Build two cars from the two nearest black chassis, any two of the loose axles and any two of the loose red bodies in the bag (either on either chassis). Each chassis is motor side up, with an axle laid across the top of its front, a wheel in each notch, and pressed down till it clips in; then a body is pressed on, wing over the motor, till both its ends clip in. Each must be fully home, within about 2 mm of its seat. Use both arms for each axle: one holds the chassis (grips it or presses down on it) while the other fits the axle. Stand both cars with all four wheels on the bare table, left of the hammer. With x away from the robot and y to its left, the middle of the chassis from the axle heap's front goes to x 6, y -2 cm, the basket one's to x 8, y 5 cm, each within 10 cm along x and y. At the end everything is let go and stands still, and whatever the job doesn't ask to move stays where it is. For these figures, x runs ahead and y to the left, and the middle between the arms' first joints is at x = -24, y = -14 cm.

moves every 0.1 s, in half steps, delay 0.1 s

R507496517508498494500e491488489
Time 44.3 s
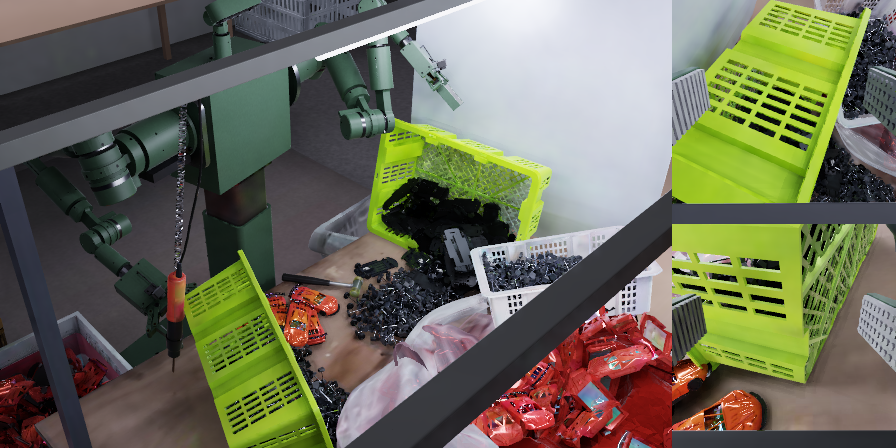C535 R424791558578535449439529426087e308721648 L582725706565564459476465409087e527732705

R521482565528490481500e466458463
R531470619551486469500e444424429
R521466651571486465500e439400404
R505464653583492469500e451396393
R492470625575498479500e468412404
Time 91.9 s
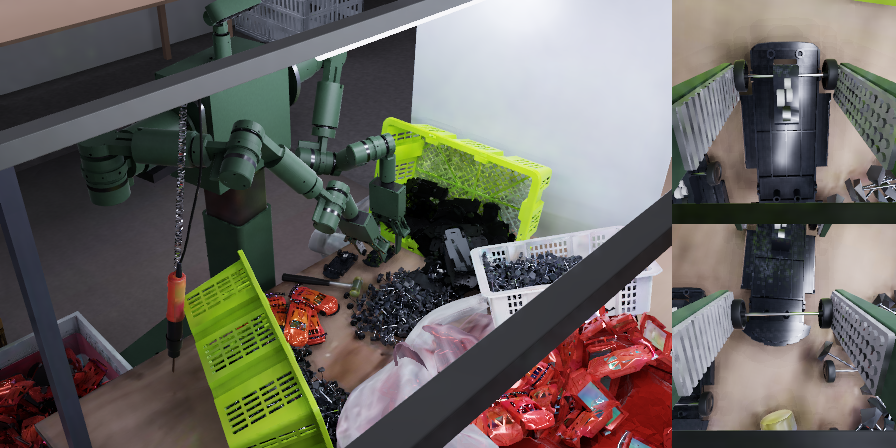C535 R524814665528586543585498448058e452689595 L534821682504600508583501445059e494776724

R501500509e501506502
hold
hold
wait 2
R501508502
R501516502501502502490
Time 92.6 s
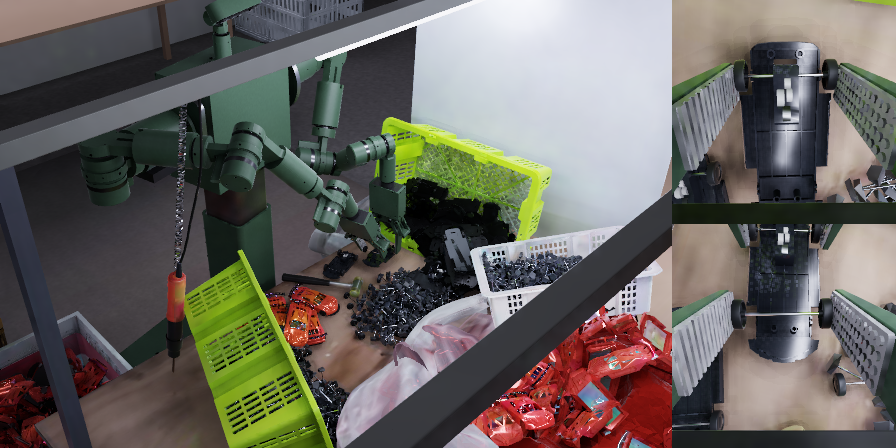C535 R524814666528585544585499447058e452690595 L534821682504600508583501445059e494776724

R500512500
R500512500
R501514502
R501514502
R500512500
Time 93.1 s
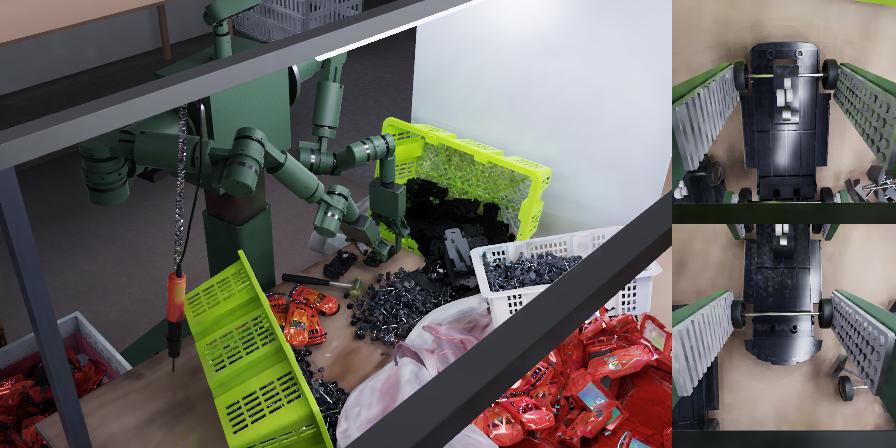C535 R525818667528585544584500446058e453693595 L534821682504600508583501445059e494776724

R500512500
R500508500
R500506500
R500508500
R500508500
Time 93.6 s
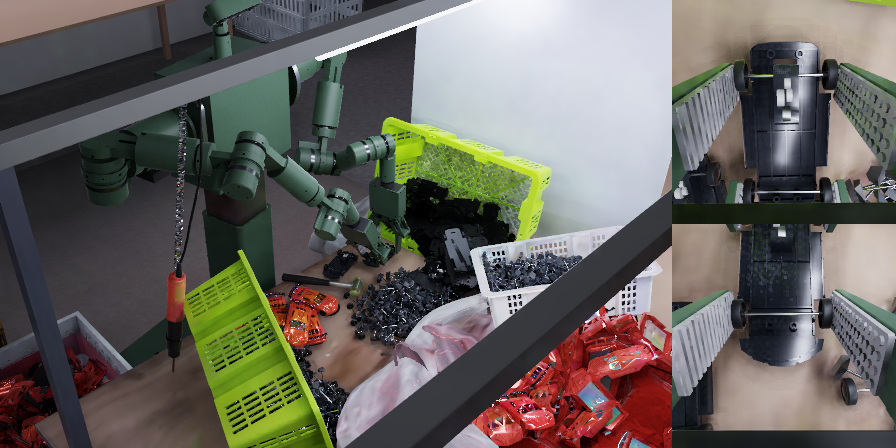C535 R525820667528585544584500446058e453695596 L534821682504600508584501445059e494776724

R498508501
R498508501
R500506500
R500506500
R500506500
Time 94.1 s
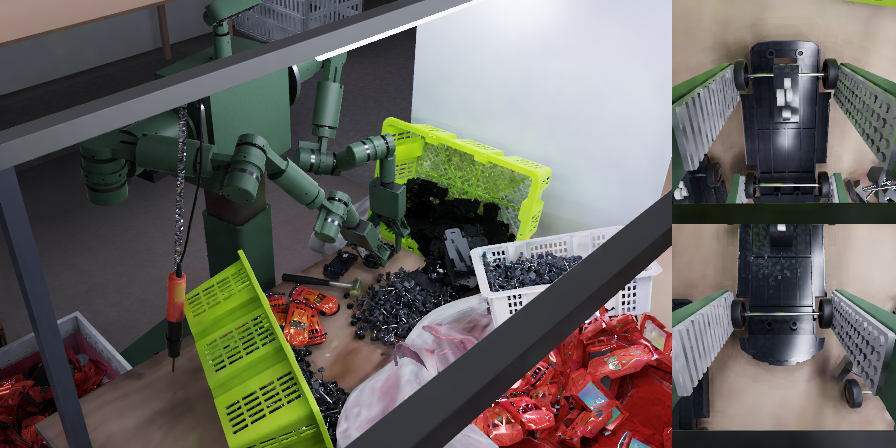C535 R525822667528585544584500446058e454697596 L534822682504600508584501445059e494776724

R500506500
R500506500
R498504501
R498504501
R500504500
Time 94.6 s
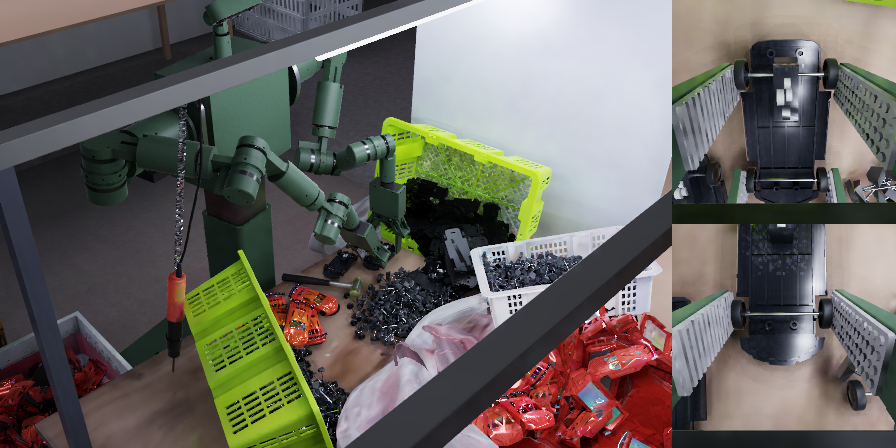C535 R525823667528585544584500446058e454698596 L534822682504600508584501445059e494776724

R500504500
R500504500
R500506500
R500506500
R500506500
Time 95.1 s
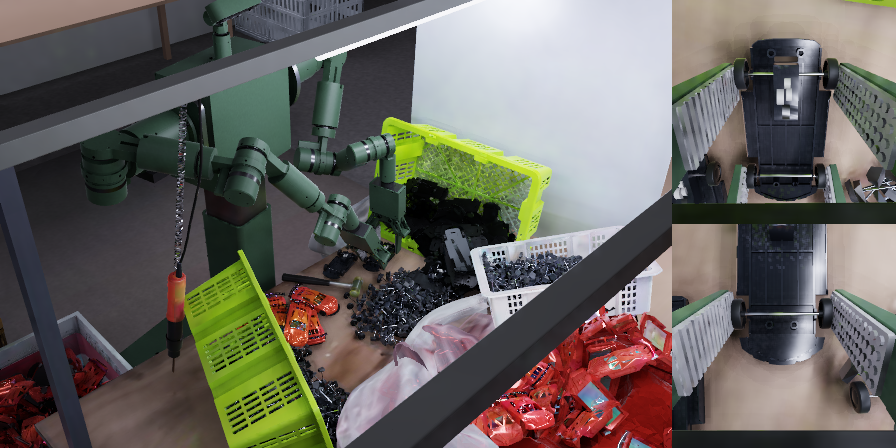C535 R525824667528585544584500445058e454699596 L534822682504600508584501445059e494776724

hold
hold
hold
hold
R500500500500500500514 L500506500500500500509
R500500500500500500512 L500514500
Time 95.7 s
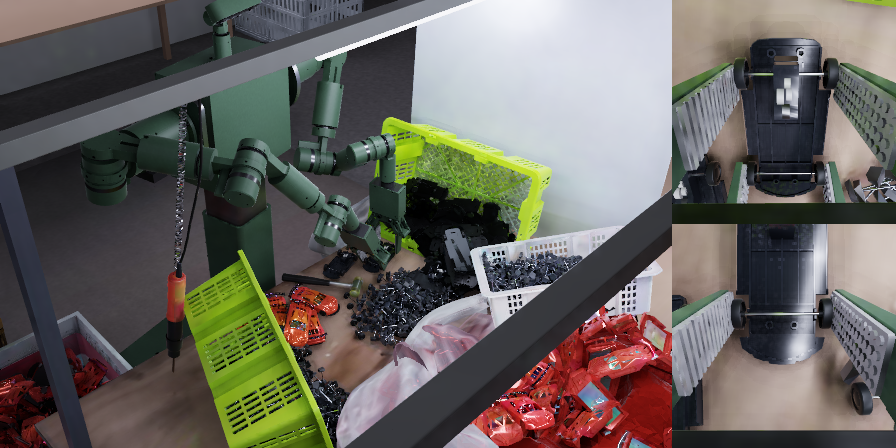C535 R525824667528585544584500446063e454699596 L534822681504600508583501445059e494776725

R500500500501500502510 L500518500
L500518500e515510519
R498492497 L499510503500498500517e519510518
R494482492 L502502503499498498516
R495478489 L501500502500498500513
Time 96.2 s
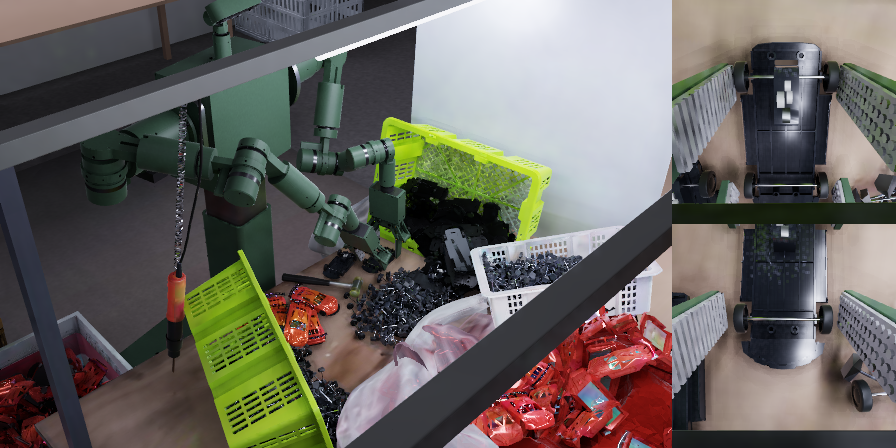C535 R524823666528585544584501446068e454698595 L534825681505600507583500445071e496777727

R495480489
R495480489500500500496 L500488500
R494478487 L500476500e519496500
R497486492 L502484499e522498505
R497488492500502500495 L504484499
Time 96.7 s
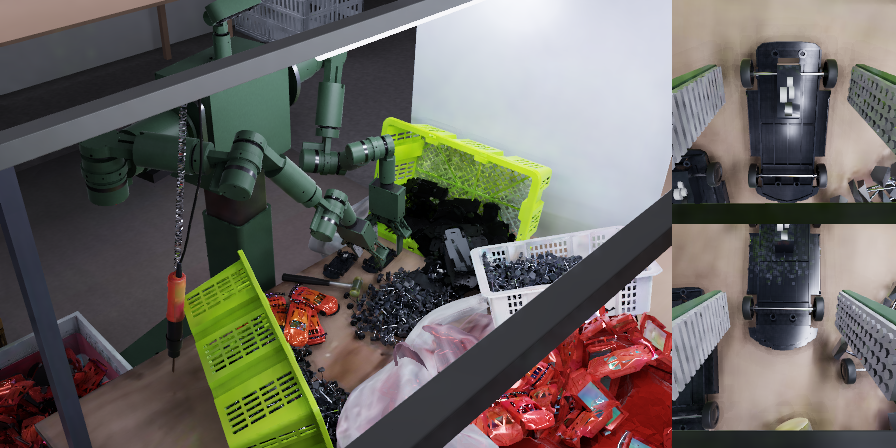C535 R523818664528585544584500446064e452692592 L534822681504600508583501445074e498777726

R494482492500502500495 L501476502
R497488495500500500495 L500484500
R497488492500500500495 L502484499
R495482489501500502495 L502476499
R495478489501500502495 L502472499e518492495
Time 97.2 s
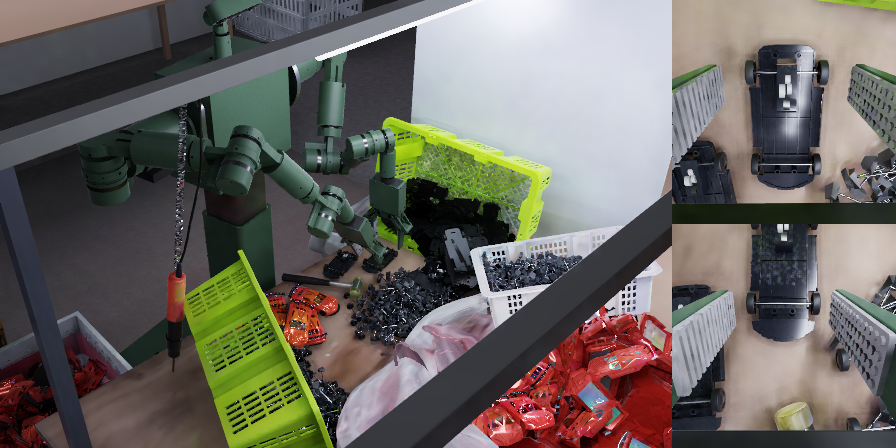C535 R521814662528585544584501446056e451688590 L534816681504600508583501445074e500775724

R495478489500500500495 L500472500e521492496
R497488492500500500495 L503484501
R497488492500500500495 L502484499
R493482490500500500495 L500476500
R497486492500500500495 L500484500
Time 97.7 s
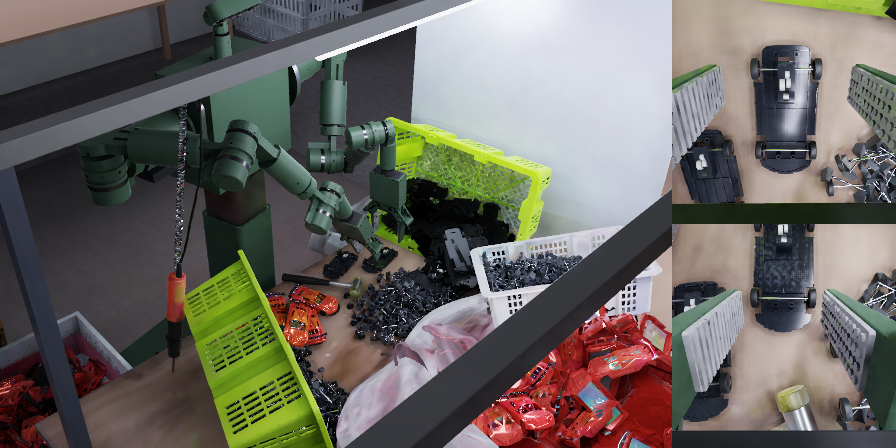C535 R520810659528586544584500446049e450685588 L534810681504600508583501445074e503773723

R501496497500500500495
R500500500500500500495
R500500500501500502495
R500500500501500502495
R502500499500500500495
